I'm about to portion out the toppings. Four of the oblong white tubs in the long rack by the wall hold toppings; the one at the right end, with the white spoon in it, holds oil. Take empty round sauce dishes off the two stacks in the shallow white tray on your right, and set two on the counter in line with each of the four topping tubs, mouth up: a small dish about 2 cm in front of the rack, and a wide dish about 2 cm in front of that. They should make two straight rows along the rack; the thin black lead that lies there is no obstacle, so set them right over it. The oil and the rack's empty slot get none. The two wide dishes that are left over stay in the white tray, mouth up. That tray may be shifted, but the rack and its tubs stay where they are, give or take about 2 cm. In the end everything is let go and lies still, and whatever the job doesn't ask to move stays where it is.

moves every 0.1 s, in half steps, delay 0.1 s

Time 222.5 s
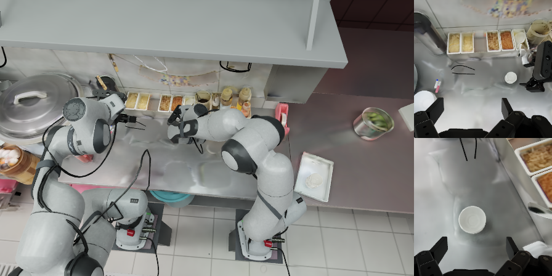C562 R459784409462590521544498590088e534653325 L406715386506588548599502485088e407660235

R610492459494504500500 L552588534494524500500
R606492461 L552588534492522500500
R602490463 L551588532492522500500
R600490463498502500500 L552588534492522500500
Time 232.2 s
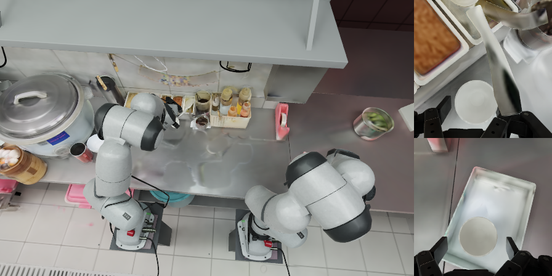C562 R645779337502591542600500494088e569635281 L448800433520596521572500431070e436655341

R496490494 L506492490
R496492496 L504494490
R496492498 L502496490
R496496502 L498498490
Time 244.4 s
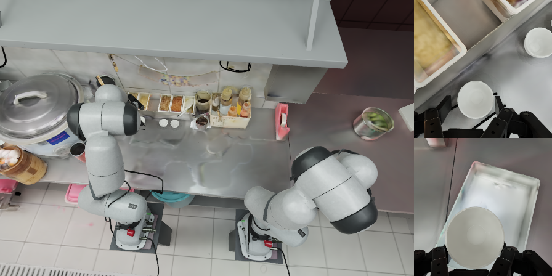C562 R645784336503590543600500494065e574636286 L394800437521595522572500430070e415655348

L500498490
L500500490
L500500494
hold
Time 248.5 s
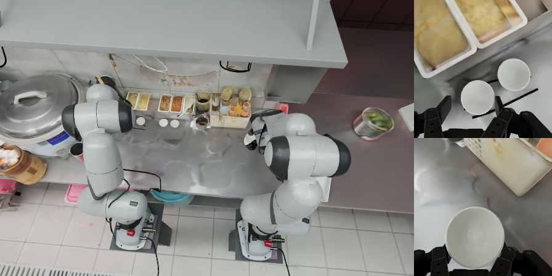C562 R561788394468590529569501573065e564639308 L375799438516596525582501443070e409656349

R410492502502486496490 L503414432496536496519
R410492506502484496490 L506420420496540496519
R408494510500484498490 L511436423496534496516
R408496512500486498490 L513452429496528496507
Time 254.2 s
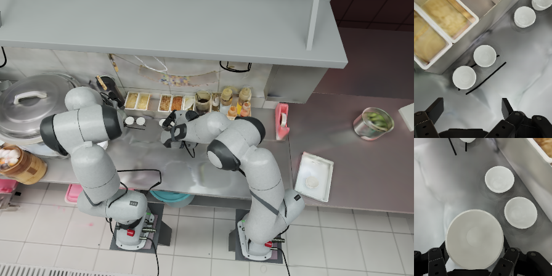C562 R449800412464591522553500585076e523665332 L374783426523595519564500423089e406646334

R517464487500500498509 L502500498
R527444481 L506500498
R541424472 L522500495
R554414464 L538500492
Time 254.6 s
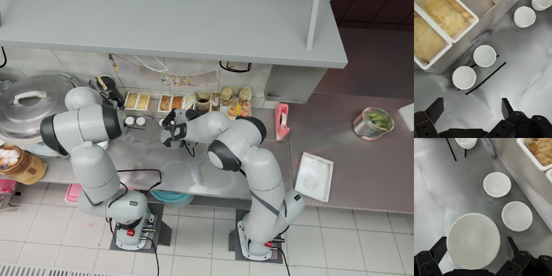C562 R449796413463590524553500585089e524663331 L375783426523595519564500423089e406646334

R576422455496498496500 L563500485
R592432450494498496500 L583496480
R608456449494498496500 L597492478
R616474449494496496500 L603488473
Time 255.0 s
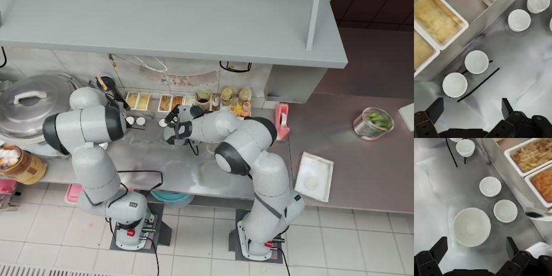C562 R456785412463589525555499584089e529655325 L382785425522596518564500423089e408645334

R616486449494494496500 L601486471
R614490451496492496500 L599484470
R610490451496492498500 L599484470
R606488451498492498500 L597484472
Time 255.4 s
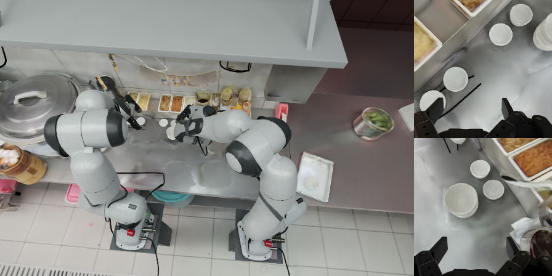C562 R471784409464590524555499583089e537650322 L397786423522596518564500423089e411643330

R606488453498492498500 L599486472
R606486453498494500500 L599486472
R602486453498494500500 L597488472
R602486453498492500500 L597488472
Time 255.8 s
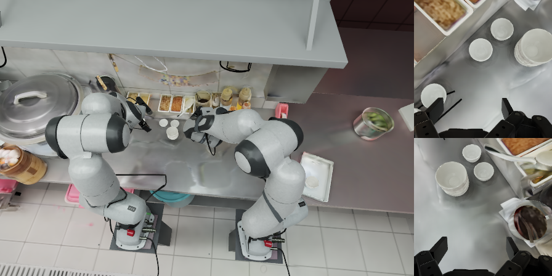C562 R486783407465590524556499583089e544646319 L412785420522596518564500423089e414642326

R602486453498492500500 L597488472
R598486454498492500500 L595488474
R598486454498492500500 L593488474
R598484454498494502500 L593488474
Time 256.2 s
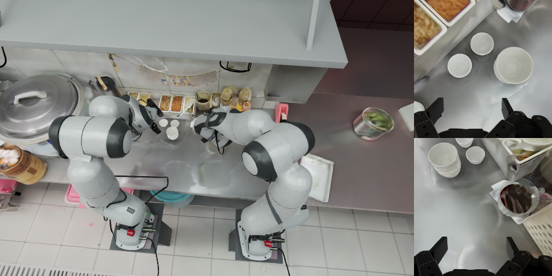C562 R501783404465591524555499583089e549643315 L426786417522596518564500423089e417641324

R594484456498494502500 L587488474
R568484461498494502500 L561488479
R558486463500494502500 L543488484
R551486466500494502500 L531488487
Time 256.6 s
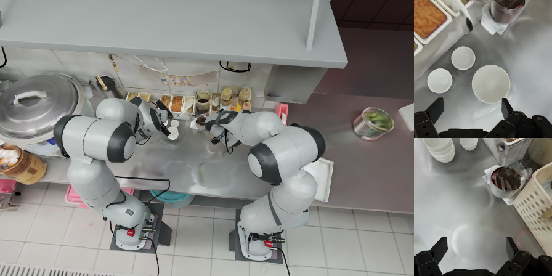C562 R513782402466591523555499583089e552641311 L439786414522596518564500423089e420641322

R549488466500494504500 L528488489
R547488468498494504500 L528488489
R541488472500494504500 L526488489
R533488473500494504500 L522490489
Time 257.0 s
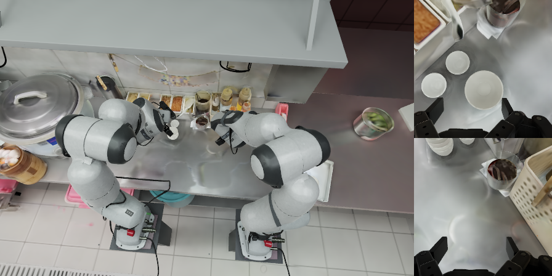C562 R519782400466591523555499584089e554640309 L442785413522596519564500423089e420641322

R527490473500494504500 L518490489
R519490475500494504500 L514490489
R519490475500494504500 L512490489
R521490477500494504500 L514490489
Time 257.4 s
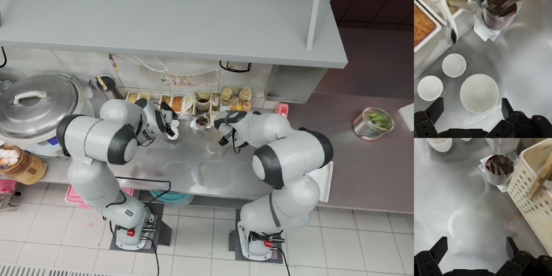C562 R523782399466591523555499584089e555639308 L445785413522596519564500423089e421641322

R523490475 L516490491
R519490477 L514490491
R513490477 L510490492
R509490478 L506490492
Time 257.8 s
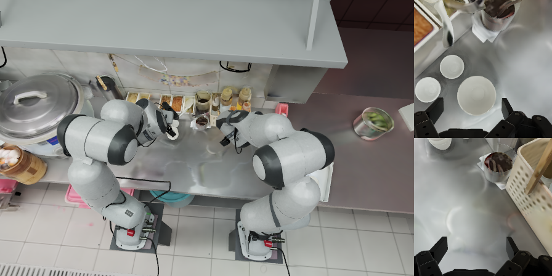C562 R525782399466591523554499584089e555639307 L446785413522596519564500424089e421641322

R505490478 L504490492
R505490478 L502490494
R505490482 L500492496
R503492488 L498494498
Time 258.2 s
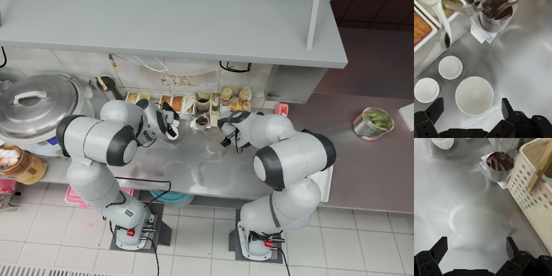C562 R526781397464591522553500585089e556639306 L447785412523595519564500423089e421640321

R502496494
hold
hold
R498504502
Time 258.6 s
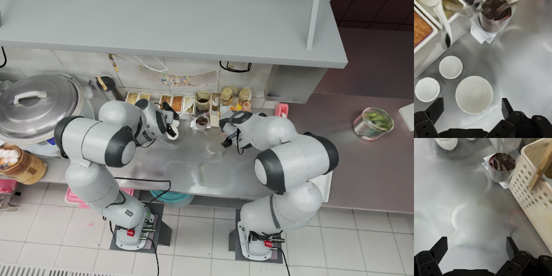C562 R526780396463590522552500585089e556638304 L447784412523595519564500423089e420640320

R498504502
R498504502
R498504502
R498504502
R498504502
R500504504
R500504504
R500504504
R500502504
R500502504
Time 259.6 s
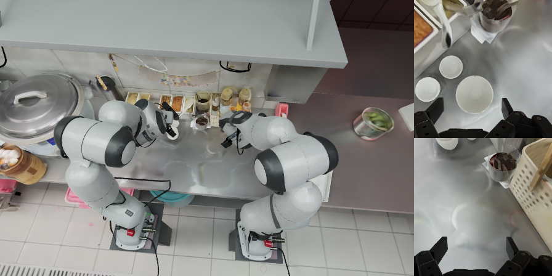C562 R526780396463590522552500585089e556638304 L446784412523595519564500423089e420640320

R500500504
R500500506
R500500506
R500500504
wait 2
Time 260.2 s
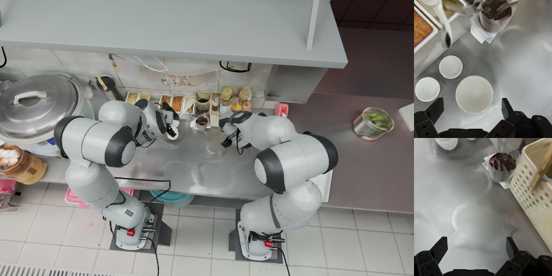C562 R526781396463590522552500585089e556638304 L446784411523595519564500423089e420640320

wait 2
L500510502
L500520502
L500536502
L502546504
L500540508
L499540512
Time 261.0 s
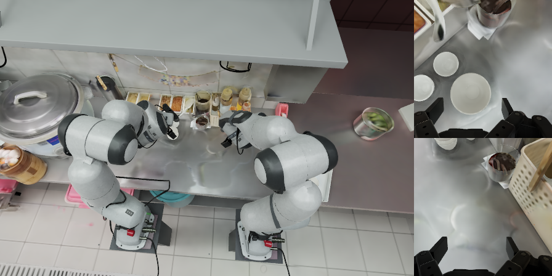C562 R526781396464590522552500585089e556638304 L447788410523596517564498424089e422641323

L499534514
L499530514
L497524512
L497520512
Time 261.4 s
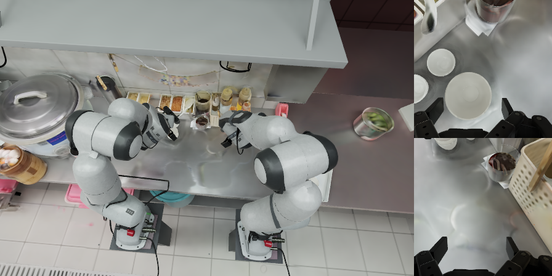C562 R526781396464590522552500585089e556638304 L447793410524596517564497423089e424643327

L497520512
L497520512
L494514510
L494514510
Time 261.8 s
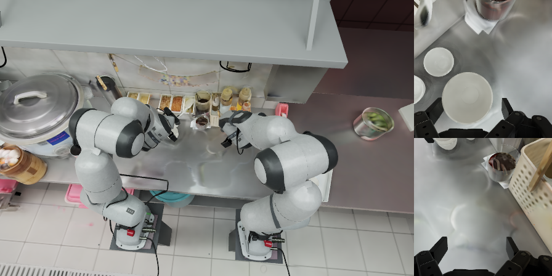C562 R526781396464590522552500585089e556638304 L447796410524596517564497423089e425645330

L494512510
L494508510
L494506510
L496504510
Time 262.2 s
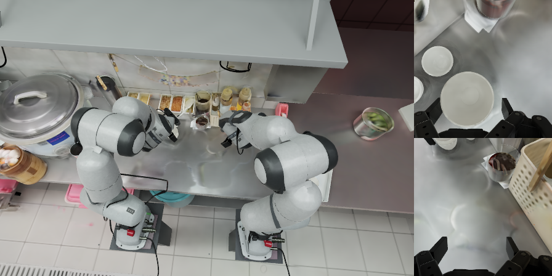C562 R526781396464590522552500585089e556638304 L447797410524596517564497423089e425646331

L496502508
L496502508
L494502508
L496502506
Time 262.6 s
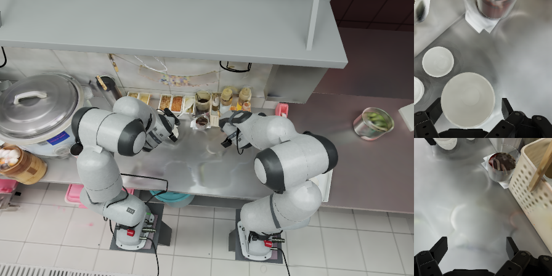C562 R526781396464590522552500585089e556638304 L447798411524596518564498423089e425646332

L496502504
hold
hold
hold
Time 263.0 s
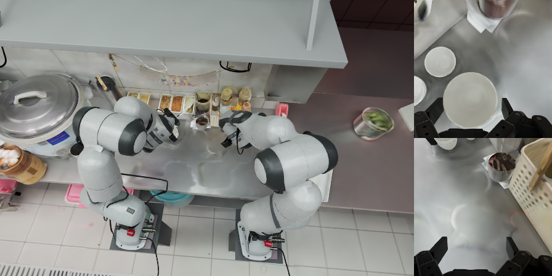C562 R526781396464590522552500585089e556638304 L446798411523595519564500423089e425646332

hold
hold
L500498498500500500460
L500498498500500500460
L500498498500500500460
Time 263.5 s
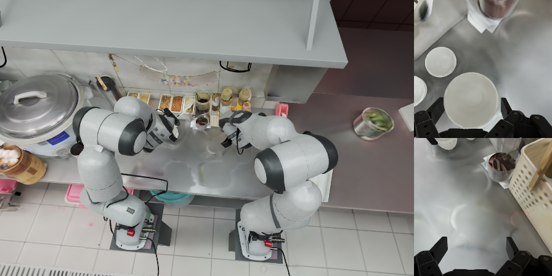C562 R526781396464590522552500585089e556638304 L446798412523595519564500423081e425646332

L500498498500500500460
L500494498500500500460
L500492498498500500460
L500474498498500500460
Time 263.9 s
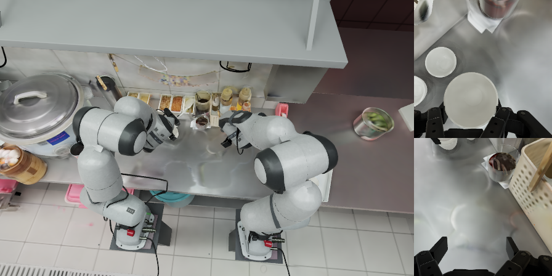C562 R526781396464590522552500585089e556638304 L446798412523595519564500423065e425646332

L500458498498500500460
L492436498
L484418493
L455434488
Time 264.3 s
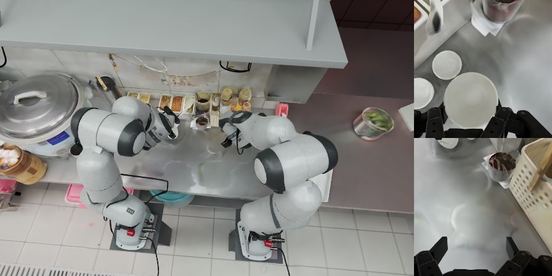C562 R526781396464590522552500585089e556638304 L445794414522596520564501423065e424645330

L431458483
L419482480
L421506480
L431520483
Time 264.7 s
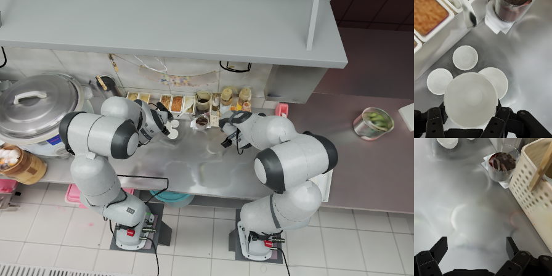C562 R526781396464590522552500585089e556638304 L436790416522595520565501424065e420643327

L457532484
L477544487
L494536490
L504536498
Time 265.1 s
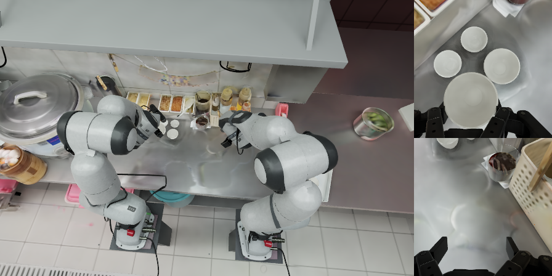C562 R526781396464590522552500585089e556638304 L428794413522596519565500424065e419643329

L504532506
L502524508
L500522508
L500520508
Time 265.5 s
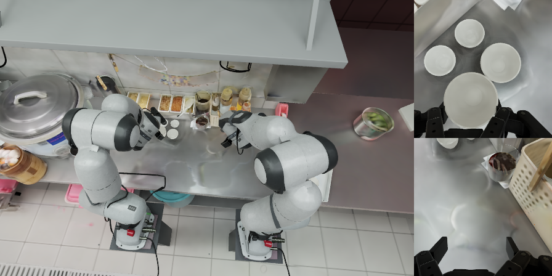C562 R526781396464590522552500585089e556638304 L428799413523596518564499423065e420646333

L500512508
L500508508
L500504508
L500502506
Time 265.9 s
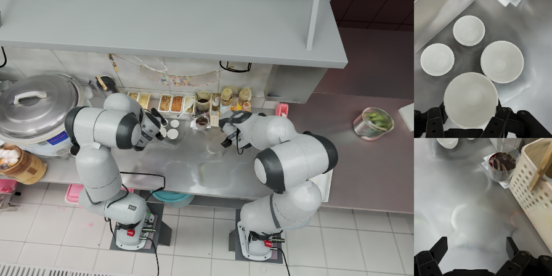C562 R526781396464590522552500585089e556638304 L428801413523596518564499423065e420647335

L498500506
L498500504
L498500504
L500500504502500500519
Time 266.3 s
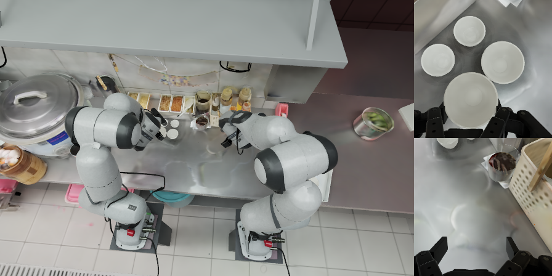C562 R526781396464590522552500585089e556638304 L428801413523596518564499423065e420647335

L500500504502500500519
L500494502500500500519
L500488500500500500512
L498484496
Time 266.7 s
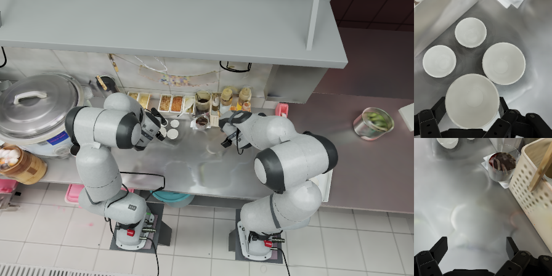C562 R526781396464590522552500585089e556638304 L428800414523595519564500423082e420647335

L498482494
L498482492
L498482492
L498484490
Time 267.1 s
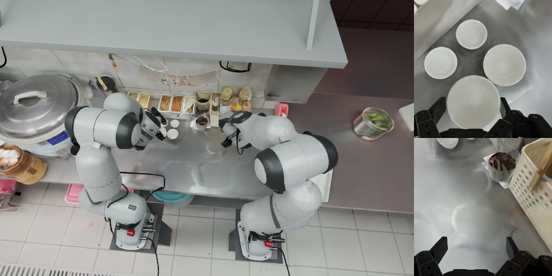C562 R526781396464590522552500585089e556638304 L428800414523595519564500423084e420647335

L498486490
L497486488
L497488488
L497488488
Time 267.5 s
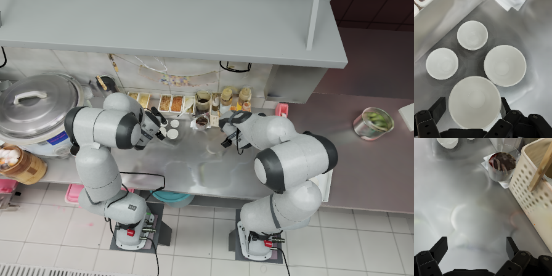C562 R526781396464590522552500585089e556638304 L428799415523595520564500423084e420647335

L501492486
L503494486
L506498490
L504500494
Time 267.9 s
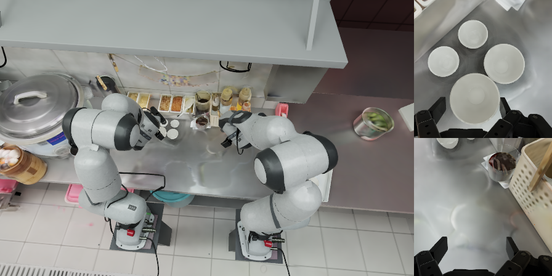C562 R526781396464590522552500585089e556638304 L428798414522596519564500424084e419646333

hold
hold
hold
hold
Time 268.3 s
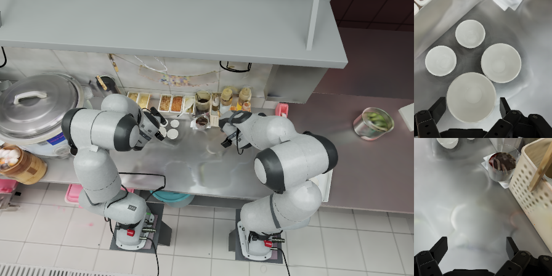C562 R526781396464590522552500585089e556638304 L428798413523596519564499423084e419645332

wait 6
L500502504500500500460
L500502504500500500460
L500500504500500500460
L500500504500500500460
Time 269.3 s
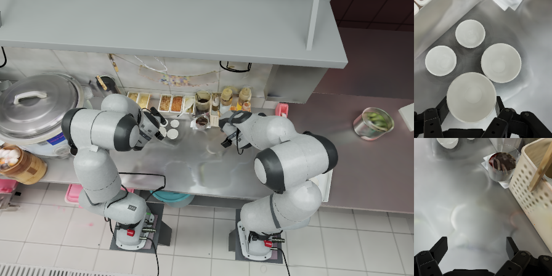C562 R526781396464590522552500585089e556638304 L428798413523596519564499423068e419645332

L500498502500500500460
L500496502500500500460
L500478502500500500460
L500462502
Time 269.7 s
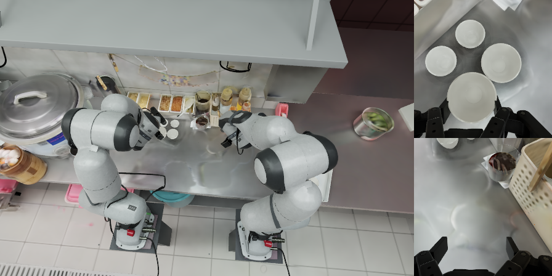C562 R526781396464590522552500585089e556638304 L428798413523596518564500423065e419645332

L494438502
L488418501
L460432496
L435454489
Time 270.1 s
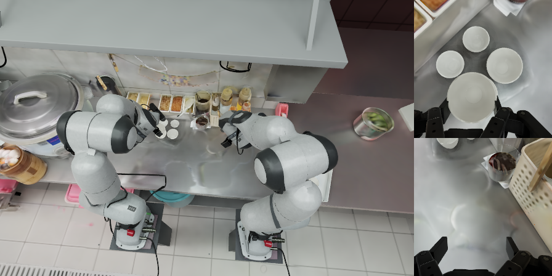C562 R526781396464590522552500585089e556638304 L426791416522596518563500423065e418643329

L419476486
L409492488
L408498492
L410498496
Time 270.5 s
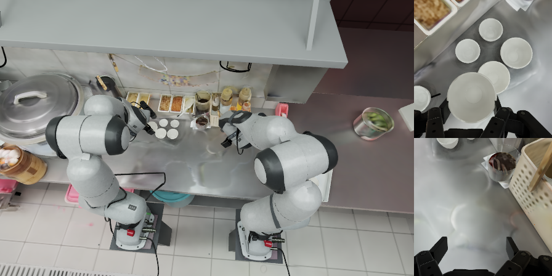C562 R526781396464590522552500585089e556638304 L414788415522596518565499424065e414641325

L412500502
L414500508
L422514511
L431530513
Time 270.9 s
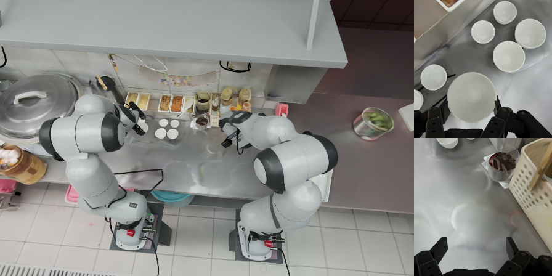C562 R526781396464590522552500585089e556638304 L400788414523596519565499424065e410642326

L452546512
L471556513
L489546515
L499544516
